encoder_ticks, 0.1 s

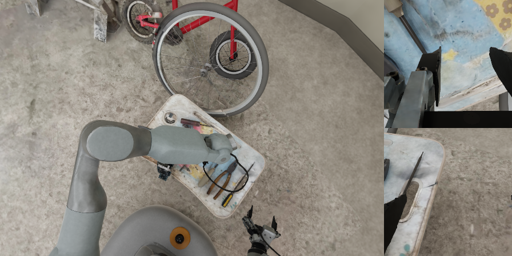R joints -81 38 17 137 60 -31 41, 415 -213 141, 80 11 -59, 13 -99 0, 92. L joints -46 -69 100 -86 38 -46 32, 520 87 84, 11 -1 -99, 54 84 5, 43. Camera 361 103 1080, 19 13 -97, 55 -83 0
1125,2478,2236,3609,2735,1693,2518,92,1526,1259,3189,1071,2478,1523,2408,43

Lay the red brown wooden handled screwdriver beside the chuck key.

1125,2478,2236,3609,2735,1693,2518,92,1485,1316,3285,1072,2852,1525,2099,42
